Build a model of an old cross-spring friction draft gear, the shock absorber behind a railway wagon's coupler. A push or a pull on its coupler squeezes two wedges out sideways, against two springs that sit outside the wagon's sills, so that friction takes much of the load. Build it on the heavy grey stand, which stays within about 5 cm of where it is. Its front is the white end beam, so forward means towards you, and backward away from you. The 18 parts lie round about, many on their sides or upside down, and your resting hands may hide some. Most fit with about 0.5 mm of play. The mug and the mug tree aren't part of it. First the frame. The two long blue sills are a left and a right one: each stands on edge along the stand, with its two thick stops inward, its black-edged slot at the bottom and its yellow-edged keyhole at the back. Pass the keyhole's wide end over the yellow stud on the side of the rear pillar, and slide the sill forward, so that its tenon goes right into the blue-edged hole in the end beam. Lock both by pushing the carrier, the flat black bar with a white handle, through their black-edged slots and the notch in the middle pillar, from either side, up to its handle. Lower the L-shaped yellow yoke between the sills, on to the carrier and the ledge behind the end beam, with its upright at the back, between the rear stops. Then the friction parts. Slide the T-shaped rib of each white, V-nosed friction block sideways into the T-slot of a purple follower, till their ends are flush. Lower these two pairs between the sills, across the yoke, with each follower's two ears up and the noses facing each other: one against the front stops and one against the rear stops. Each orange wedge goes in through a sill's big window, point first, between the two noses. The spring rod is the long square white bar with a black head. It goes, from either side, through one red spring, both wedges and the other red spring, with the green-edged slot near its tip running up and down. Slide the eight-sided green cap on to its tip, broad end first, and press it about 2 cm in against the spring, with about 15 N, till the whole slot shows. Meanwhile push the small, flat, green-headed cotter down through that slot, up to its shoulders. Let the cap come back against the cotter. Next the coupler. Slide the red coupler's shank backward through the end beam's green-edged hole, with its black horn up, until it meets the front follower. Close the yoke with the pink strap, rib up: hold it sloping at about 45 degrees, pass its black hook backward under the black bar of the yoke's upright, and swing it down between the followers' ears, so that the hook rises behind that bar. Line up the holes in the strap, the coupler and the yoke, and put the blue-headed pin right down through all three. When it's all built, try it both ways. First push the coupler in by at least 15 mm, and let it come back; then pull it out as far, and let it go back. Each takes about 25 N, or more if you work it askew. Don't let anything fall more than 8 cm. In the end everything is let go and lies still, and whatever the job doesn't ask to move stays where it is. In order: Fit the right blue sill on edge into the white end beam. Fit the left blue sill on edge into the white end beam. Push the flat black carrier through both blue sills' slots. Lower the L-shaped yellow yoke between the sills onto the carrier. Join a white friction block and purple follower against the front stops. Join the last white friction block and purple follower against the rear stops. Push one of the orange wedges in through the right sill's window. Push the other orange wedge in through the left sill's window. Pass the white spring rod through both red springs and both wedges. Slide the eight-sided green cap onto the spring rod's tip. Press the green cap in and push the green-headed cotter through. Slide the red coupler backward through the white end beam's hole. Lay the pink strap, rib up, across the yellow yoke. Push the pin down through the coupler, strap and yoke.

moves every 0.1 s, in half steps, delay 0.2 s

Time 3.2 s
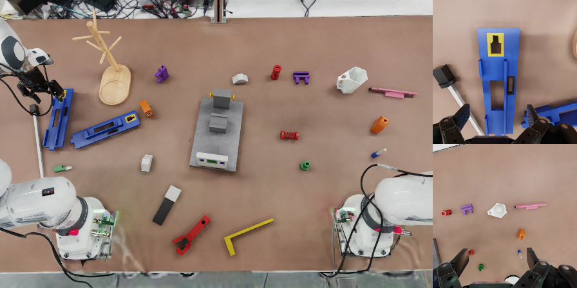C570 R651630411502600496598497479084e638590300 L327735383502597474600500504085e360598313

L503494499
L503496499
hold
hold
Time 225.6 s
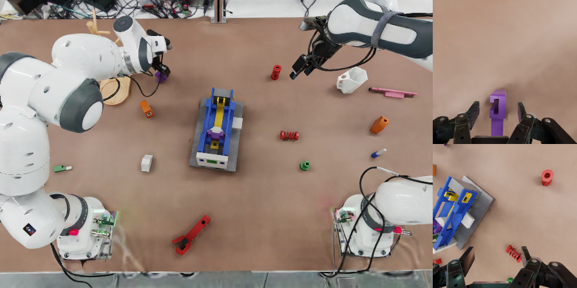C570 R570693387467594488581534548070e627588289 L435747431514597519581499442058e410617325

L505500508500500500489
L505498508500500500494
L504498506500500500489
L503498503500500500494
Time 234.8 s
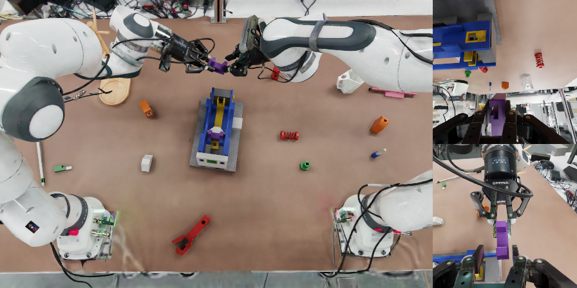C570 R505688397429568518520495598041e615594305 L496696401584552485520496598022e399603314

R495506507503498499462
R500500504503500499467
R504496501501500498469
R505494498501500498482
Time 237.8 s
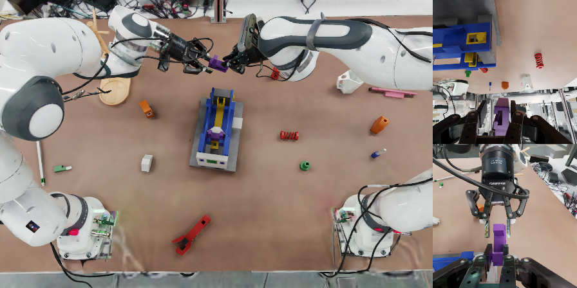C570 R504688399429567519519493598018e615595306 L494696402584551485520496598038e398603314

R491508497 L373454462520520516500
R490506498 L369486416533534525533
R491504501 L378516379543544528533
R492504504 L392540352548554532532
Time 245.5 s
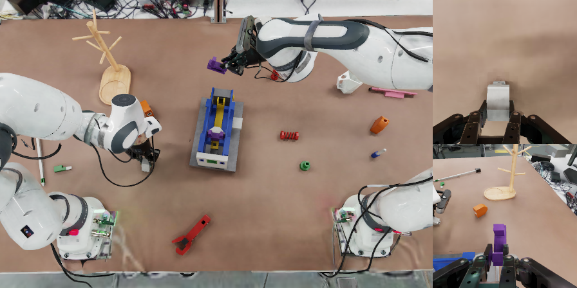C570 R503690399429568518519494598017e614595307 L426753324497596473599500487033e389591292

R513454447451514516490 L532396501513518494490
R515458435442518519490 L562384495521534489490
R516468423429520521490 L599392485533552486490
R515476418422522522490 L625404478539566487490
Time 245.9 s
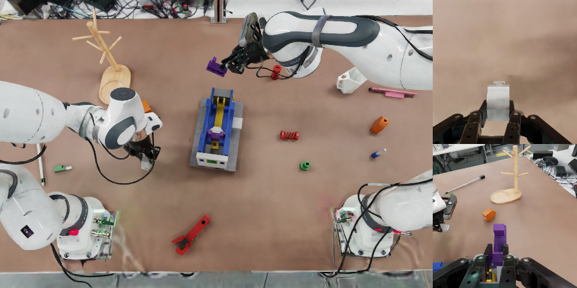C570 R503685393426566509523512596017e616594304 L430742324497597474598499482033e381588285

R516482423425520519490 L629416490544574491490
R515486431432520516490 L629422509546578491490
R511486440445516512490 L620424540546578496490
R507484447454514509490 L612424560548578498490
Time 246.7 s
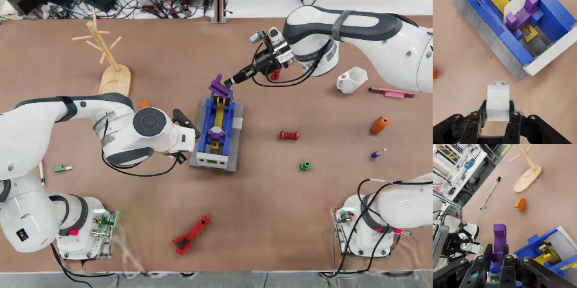C570 R506684374419556483531565569017e620591299 L462714326501598518562514423033e372587270

R501478496492506505490 L571424603547578528490
R498476499493506506490 L566426611547576534490
R497478501495506507490 L560428622548574539490
R498478499495506507490 L554430631546572543490
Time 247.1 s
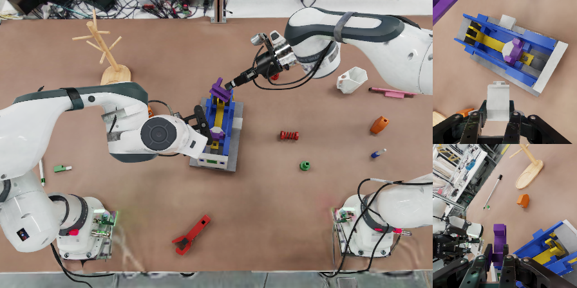C570 R507684371419555481531569566017e620591298 L473701338505591542526539412032e373587270

R500482500496504505490 L534432647547568547490
R501488498 L514436660545566551490
R499494497 L497446659540556547490
R497500497 L487456653535546543490
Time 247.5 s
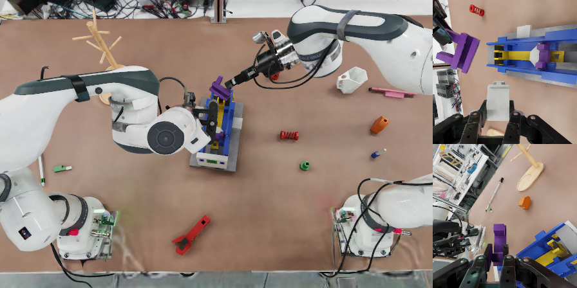C570 R507682372417552482531571564017e621590297 L478687355507578562486562423032e375587271

R495502496 L503478620524534532490
R496504499 L524496592516528525490
R497502501 L544516554506520517490
R499502504 L557528531502514511490
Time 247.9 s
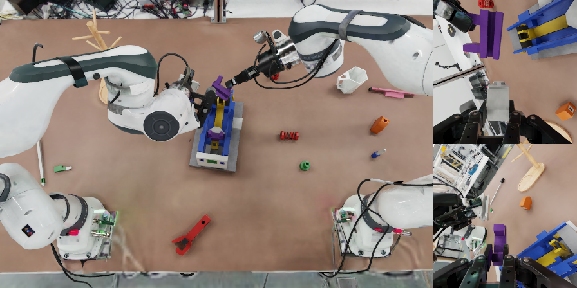C570 R507681371417552482530571563017e621590296 L474678374506566575460570441032e376587273

R500502506 L549530522499510508490
R499502504 L540526519500510506490
R499502504 L530520517500508506490
R499502504 L523516519500506504490
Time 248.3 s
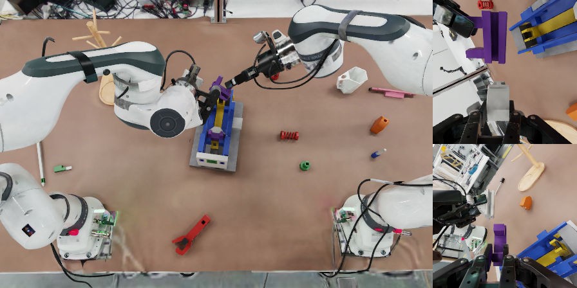C570 R507681371417552482530571563017e621590296 L477679377507565576455570444032e379587276

R499502504 L522514516500506504490
R499502504 L520514516500506504490
R499502504 L518514515499506504490
R499502504 L515514512
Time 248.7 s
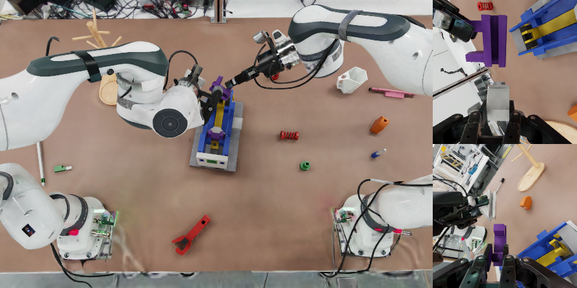C570 R507681371417552482530571563017e621590296 L479679377507565576454570445033e381587277

R499502504 L510508508
R499502504 L504502506
L499498504
L495494502
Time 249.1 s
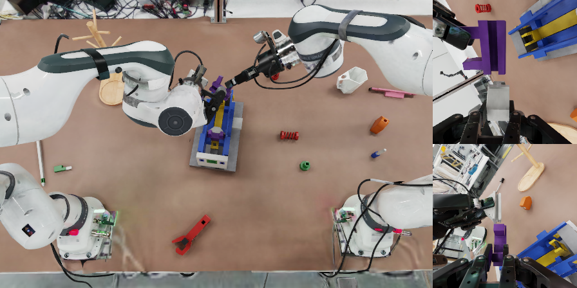C570 R507681371417552482531571563017e621590296 L481682379507565575451568445033e383588280

L494494500
L492496497
L492496497
L493496495
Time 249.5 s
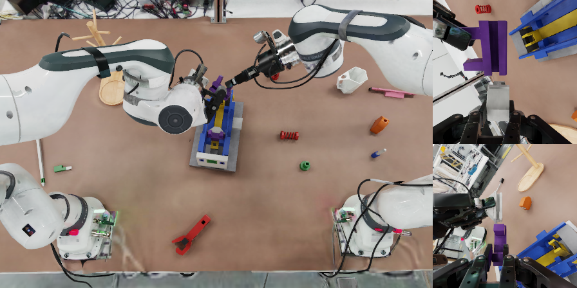C570 R507681371417552482531571563017e621590296 L481682379508566575451568446033e383588280

L493496495
L493496495
L493498495
L493500495
L493502495
L495504496
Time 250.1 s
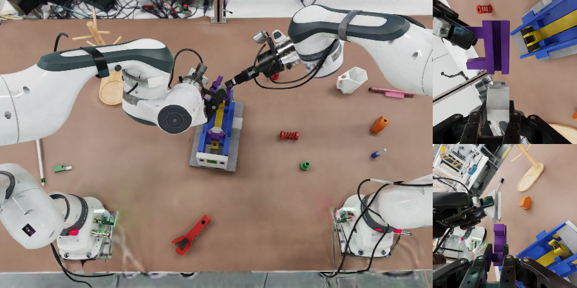C570 R507682371417552482531571563017e621590297 L481681379508565575451569446033e383588280

L497502497
hold
hold
hold
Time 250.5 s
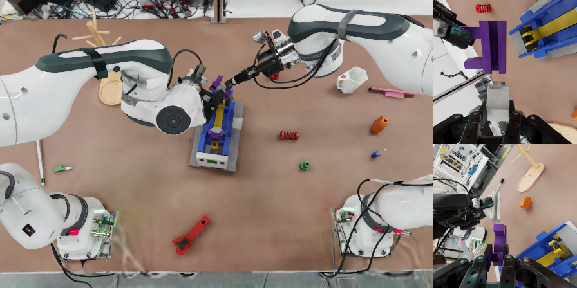C570 R506682372416552482531571563017e621590297 L481681379508565575451568446033e383587280

hold
L506502502
L510502502
L515504501
L521506501499500497490
L523506500
L526506499
L524506498
L523506500
L522506499
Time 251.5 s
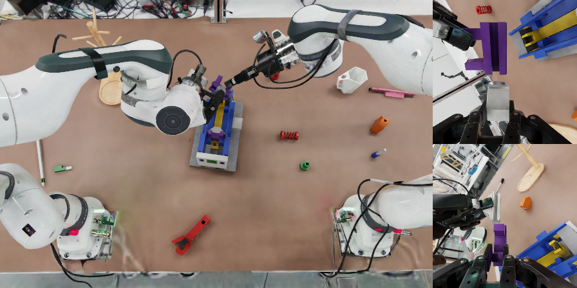C570 R506682371417552482531571563017e621590297 L481681379509565575451569446033e383587280

L521506501
L521506501
L521506501
L521506501
L518506502
L512506502
L505504504
hold
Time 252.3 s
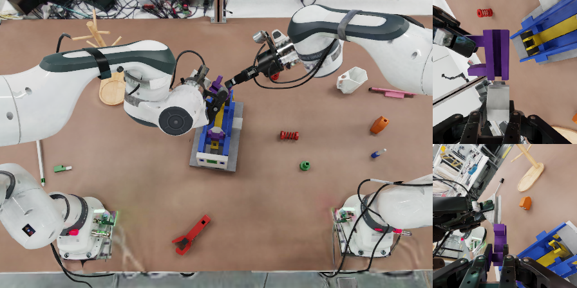C570 R506682371417552482531571563017e621590297 L484681378510566575451569446033e384588280

L493498502
L494496500
L494496498
L494496498
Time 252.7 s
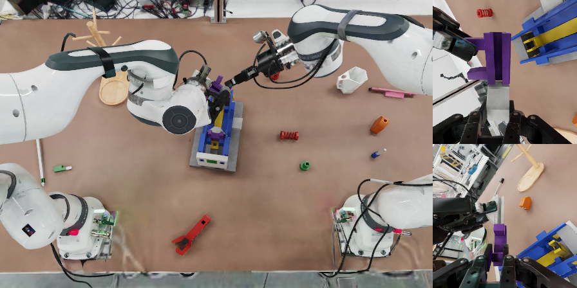C570 R506682371417552482531571563017e621590297 L484682379509566575452569445033e385588282

L496496499
L496496499
L496496499
L496496499
L496496499
L496496499
L496496499
L496498499
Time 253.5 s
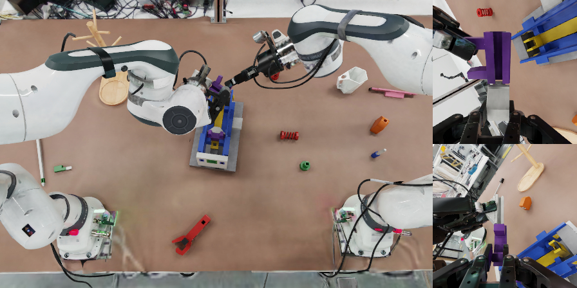C570 R506682371417552482531571563017e621590297 L484682379509566575452569445032e385588282

L497500497
L497502497
L497504497
L497504497
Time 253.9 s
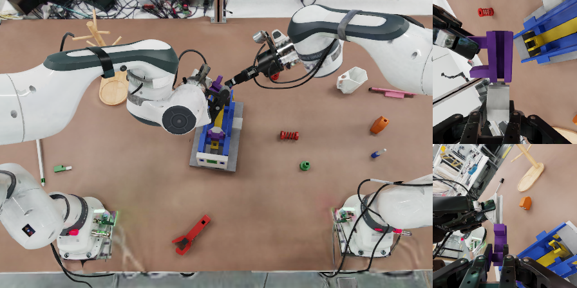C570 R506682371417552482531571563017e621590297 L484681379509566575452569445032e385588281

L497504497
L497504497
L499502497
L499500497503502499490
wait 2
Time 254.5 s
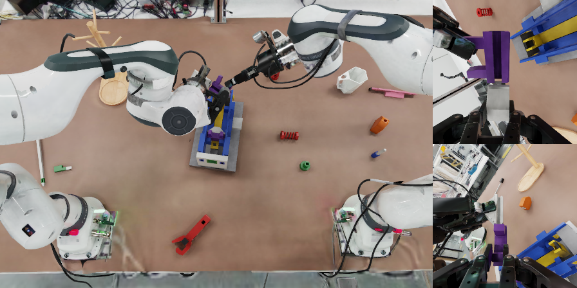C570 R506682371417552482531571563017e621590297 L484682379509566575452569445032e385588281

hold
hold
hold
L504502501
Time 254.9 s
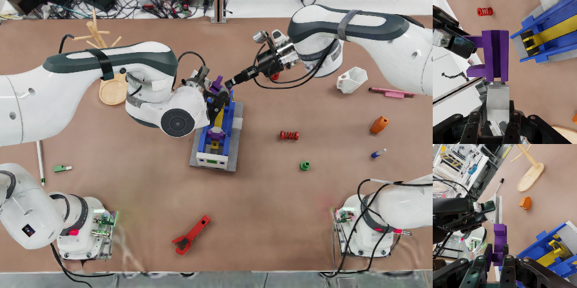C570 R506682371417552482531571563017e621590297 L483682378509565576452569446032e384588281

L504502501
hold
hold
hold
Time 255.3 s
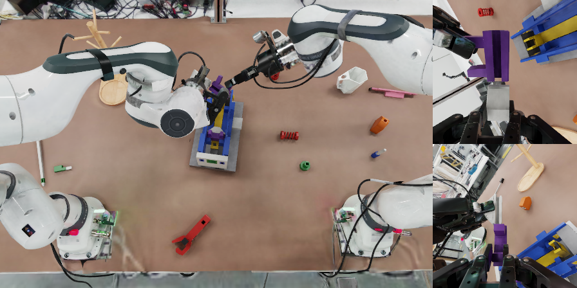C570 R506682371417552482531571563017e621590297 L484682378509565576452570447032e384588281

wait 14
L503502499
L503502499
L505502498
L506500496503500499490
L508500496
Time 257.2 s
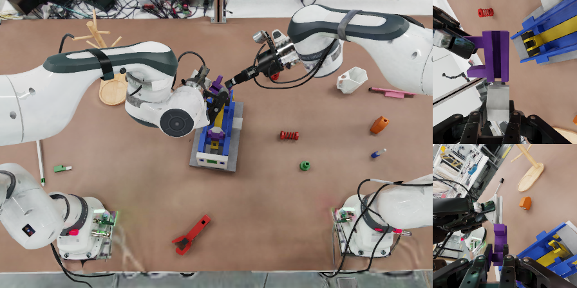C570 R506682372417552482531571563017e621590297 L484682378510565575452569447032e384588281

L508500495
L507500494
L509500493
L507498492
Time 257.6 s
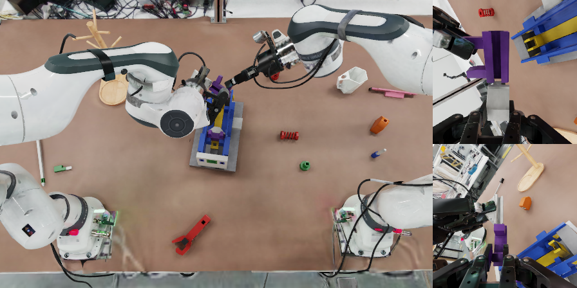C570 R506682372417552482531571563017e621590297 L484682379510564576452570447032e385588281

L507498492
L507498492
L507498492
L507498494
L503498497
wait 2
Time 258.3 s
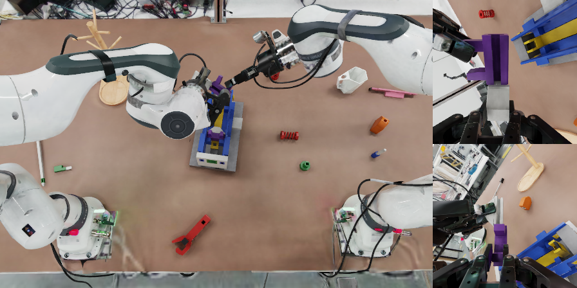C570 R506682371417552482531571563017e621590297 L485682378510564576452570447032e385588281

L503498497
L506498496
L508498495
L511498493
L515500493
L518500492
L520502492
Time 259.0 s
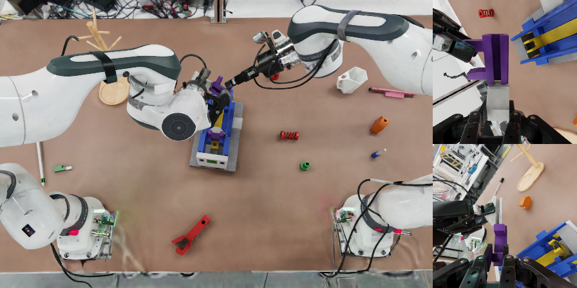C570 R507682371417552482531571563017e621590297 L485682377510564576452570447032e385588281

L522502493
R500498504 L517502495
R500498504 L517502495
L514502497
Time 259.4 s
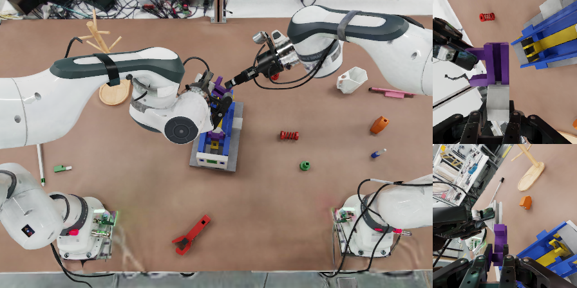C570 R506682371417552481531571563017e621590297 L487683375511564576452571448032e386588281

L511502498
L514502497
L515504495
L514504497
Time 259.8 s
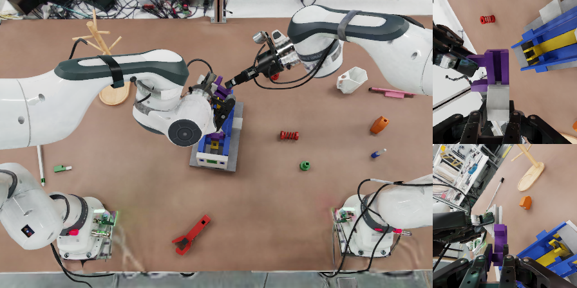C570 R506682371417552482531571563017e621590297 L489683374511564576452571448032e387588282

L517504494
L521504490
L519504490
L500500500500500500490
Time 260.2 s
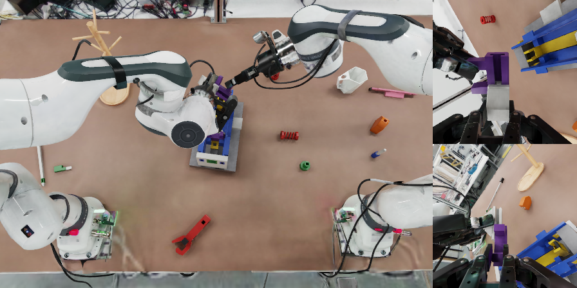C570 R507682371417552482531571563017e621590297 L490683374510563577452571448032e387588282

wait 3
L503502499499500497490
L503502497498500495490
L505504493502494490490
L506504489507488486490
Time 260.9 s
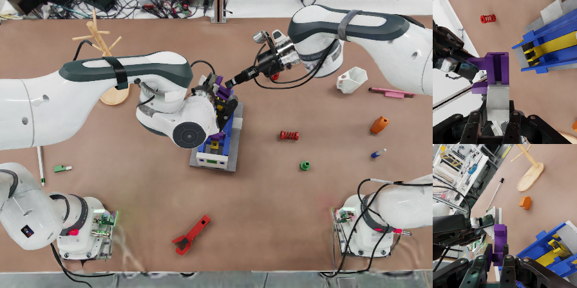C570 R507682371417552482531571563017e621590297 L490683374510563577453571448032e388588282

L509502488510494495490
R497502497 L511500487510502508490
R497502497 L516500491500512513490
L519500494491520512490
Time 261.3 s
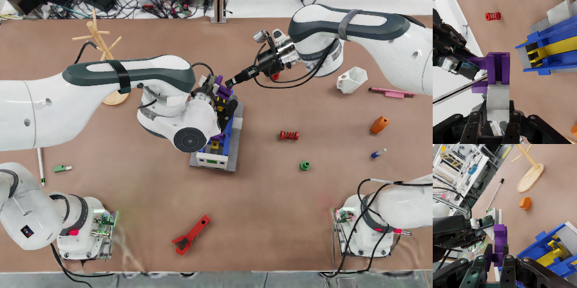C570 R507681372417552482530571564017e621590297 L490683374509559580457575449032e388589282

L521502495481520506490
L522506493471516498490
R497500497 L522506487472504494490
R495498496 L520504482477494494490
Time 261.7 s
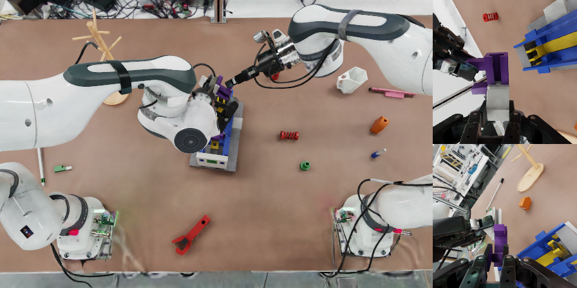C570 R507682372417552482531571564017e621590297 L491683374510561578453572449032e388589282

R493496495 L520500480489490500490
R493496495 L523496479500488506490
R495498496 L527496480509498510490
R495500496 L531498479514506509490
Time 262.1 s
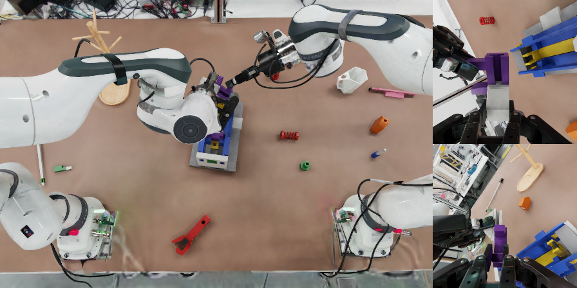C570 R507682372417552482531571564017e621590297 L491683373509566575456570443032e388589283

R497500497 L535504485512520502490
L538506488507528492490
R497500497 L539510482499520487490
R495498496 L538510478487512483490
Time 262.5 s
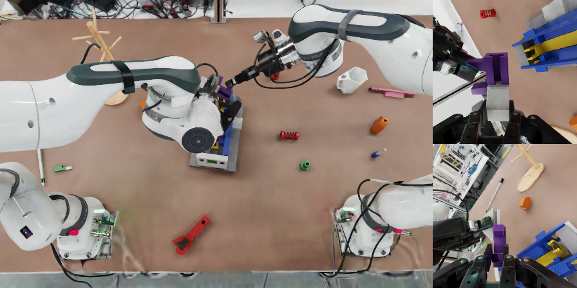C570 R507682372417552482531571564018e621590297 L491683373505560580453572449032e389589283

R492494497 L538504471487508489490
R492494497 L532500476489502496490
R494494498 L528500476489498500490
R494496498 L527500478490498503490
